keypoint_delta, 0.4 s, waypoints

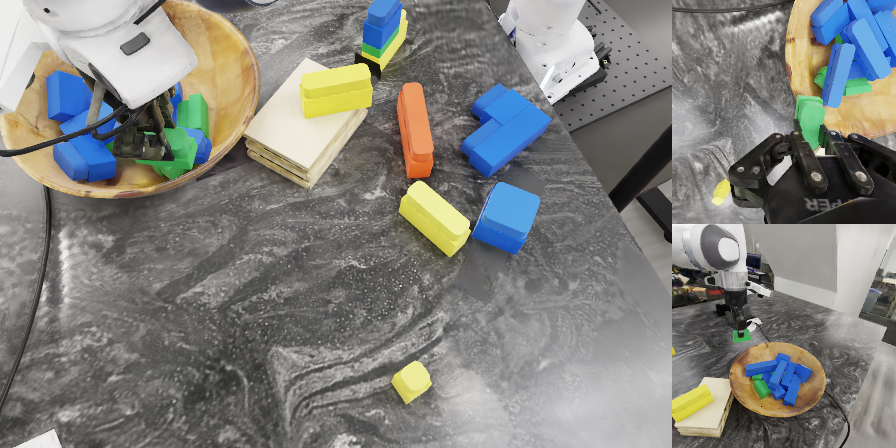R -186 499 354, -1 100 6, 6 -6 100, 25. Camera 685, 0 89 45, 100 0 0

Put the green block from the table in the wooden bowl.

R451513507506499511502504461
